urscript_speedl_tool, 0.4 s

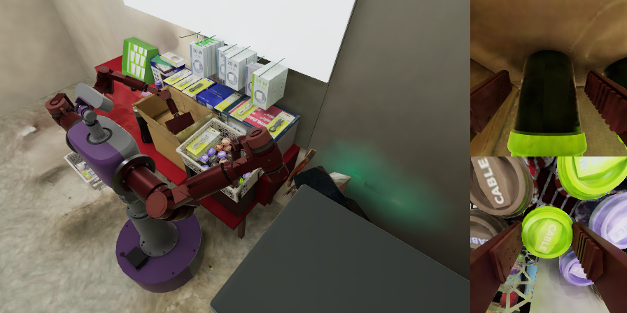R 19 1059 744, 6 100 7, 23 -8 97, 44. L -294 1107 1088, 39 77 -51, 79 0 61, 70. Camera 1137, 0 76 65, 100 0 0

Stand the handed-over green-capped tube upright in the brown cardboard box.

speedl(in_tool([0.000, 0.000, 0.000, 0.00, 0.00, 0.00]), a=5) # right
rq_move(159) # right
speedl(in_tool([-0.048, 0.005, -0.070, 0.01, 0.04, -0.01]), a=5) # left
rq_move(62) # left
